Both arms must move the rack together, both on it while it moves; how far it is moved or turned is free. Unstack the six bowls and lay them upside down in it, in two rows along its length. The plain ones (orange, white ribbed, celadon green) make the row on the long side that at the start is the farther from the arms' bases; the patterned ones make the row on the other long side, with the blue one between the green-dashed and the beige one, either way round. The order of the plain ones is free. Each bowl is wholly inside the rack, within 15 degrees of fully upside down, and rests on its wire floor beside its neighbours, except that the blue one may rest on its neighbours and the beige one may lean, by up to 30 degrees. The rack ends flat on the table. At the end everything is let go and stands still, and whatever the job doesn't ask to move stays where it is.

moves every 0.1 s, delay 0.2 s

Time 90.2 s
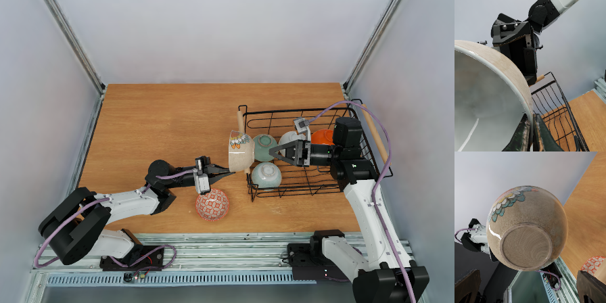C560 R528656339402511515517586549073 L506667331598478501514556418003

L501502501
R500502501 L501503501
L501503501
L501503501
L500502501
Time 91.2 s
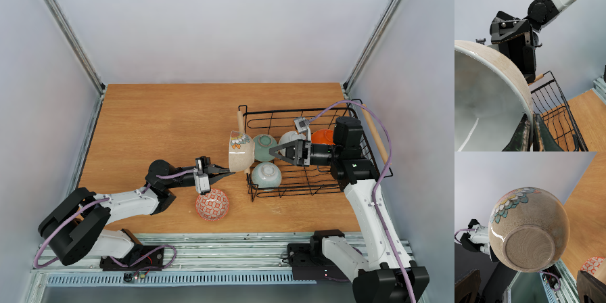C560 R528656340402512515518586548073 L506668331598479502513556418003

R495497506502503502500
R490493512504506503500
R479500507502503503518
R471507499500499503518
R473508496499498502512
R479508497499498502500
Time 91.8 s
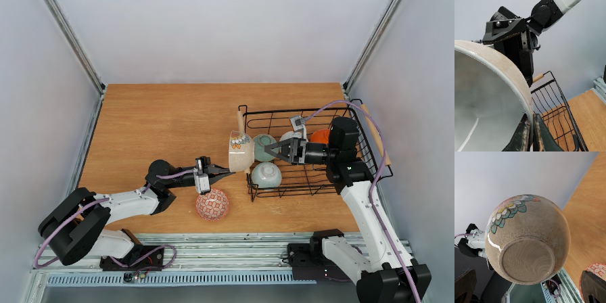C560 R524657341402511516517586548085 L506668331598479502513556418003

R489503502
R495503504
R498504503
R499505502
R499505501500501500494
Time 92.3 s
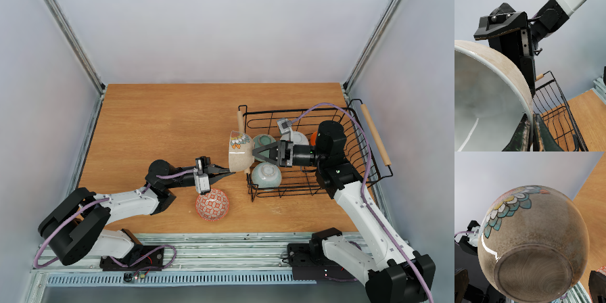C560 R517657339401509513514587548091 L506668331598479502513556418003

R500506500500501500494
R500505500500500500488
R500502500501500500488
R500499500501500501488
R500499500501500500488
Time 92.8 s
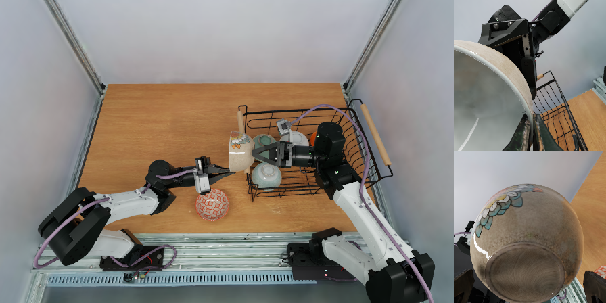C560 R517659340401509513515587547077 L506668331598479502513556418003

R500500499500500500488
R500500499500500500488
R500500499500500500488
R500501498499499500488
R499502497499499500488
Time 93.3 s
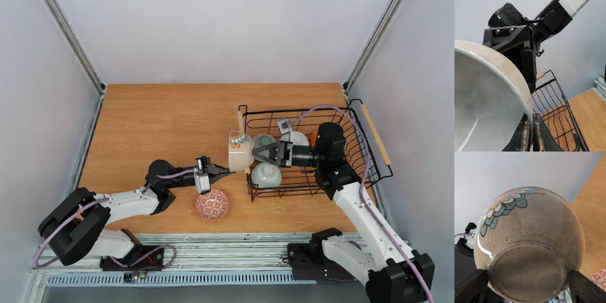C560 R517658340401509515515586549060 L506668332598479503514555418003

R499502497498498500488
R499503498498499499488
R499503498498499499494
R499503498498499499494
R500503498498499499494
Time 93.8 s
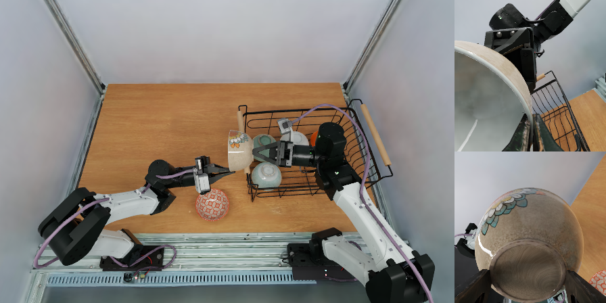C560 R517658340401508515515586549056 L506667332598479502514556418003

R500503498498499499504
R500503498
R499503498
R499503498
R499503498
R500503498
R500503498
R500502499499500500500 L501500500
R501501500 L501499500500500499498
L501499500500500499526
L501499500500500499526
L501500500500500499520
R500495501503501501500 L502504501
R500493502504501501500 L503507502497500502500
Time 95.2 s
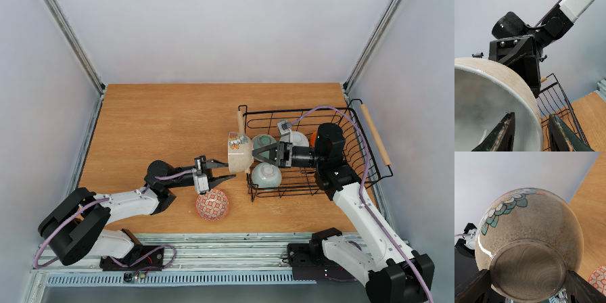C560 R517660340402510515516587546056 L505666331597476502515557420027

R500493502504501501500 L503507503497499502500
R506498498507499499500 L499513503497500504500
R511504493509498497500 L495517503497500506500
R524504494517501494500 L485530507497495512500
R534503495523505491500 L477543511497491517500
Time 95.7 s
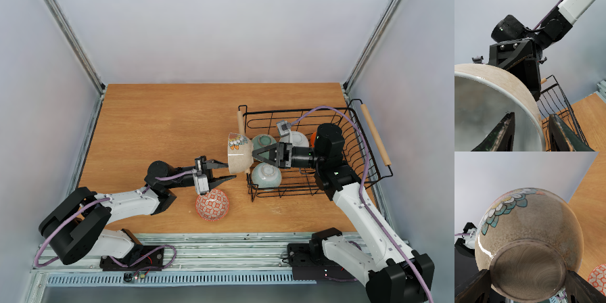C560 R517660340402510514516587547056 L506666331597476501515558420028

R541498497530508488500 L470553507499486522500
R541493497534509484500 L470559500500485525500
R540491500535508480500 L473565491499485529500
R541493503534508477500 L473571489498484532500
R544501507529507472500 L473573486496483535500
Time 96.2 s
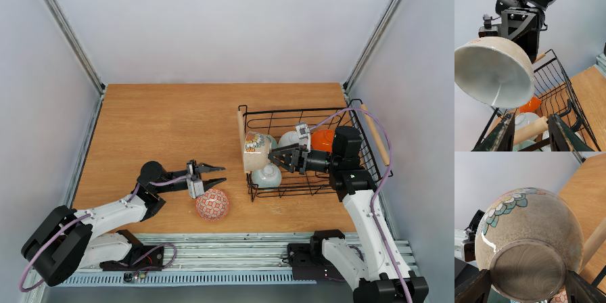C560 R531662342406517530533568565056 L498675332599491512515562423028

R546509511525507469500 L474575483495484537500
R550518513518504465500 L473572483494485539500
R552526512513502463500 L471570485493485540500
R557533510506498461500 L470563486493487540500
R559535506502495460500 L470549486495488538500
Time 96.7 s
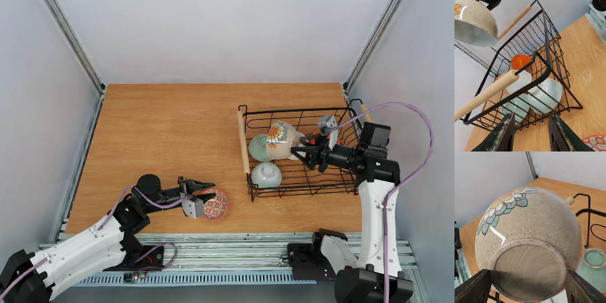C560 R552664351423537552562525575056 L489691324592525530506567426028

R558536502496490461500 L471538486496490537500
R557538499492486462500 L472534485496491537500
R553538494489482464500 L473531487496493537500
R551537491487480466500 L473530488495493537500
R547533487485477468500 L473529490494493537500
